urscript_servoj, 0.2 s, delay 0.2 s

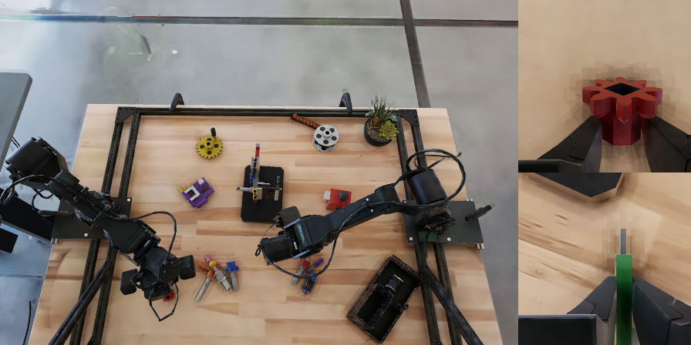R joints 16 120 80 -48 19 84, -51 -69 22, 30 13 -94, 36 -93 -1, 8. L joints -35 83 30 -14 16 37, -195 266 17, -44 -13 -89, -25 97 -2, 20. Camera -300 14 1030, 41 1 -91, 1 -100 0
servoj([0.2755, 2.0871, 1.3977, -0.8297, 0.3391, 1.4730]) # right
rq_move(231) # right
servoj([-0.6151, 1.4510, 0.5177, -0.2484, 0.2783, 0.6457]) # left
rq_move(192) # left

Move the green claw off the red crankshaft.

servoj([0.2806, 2.0860, 1.3928, -0.8256, 0.3472, 1.4774]) # right
rq_move(133) # right
servoj([-0.6172, 1.4507, 0.5166, -0.2483, 0.2786, 0.6441]) # left
rq_move(143) # left
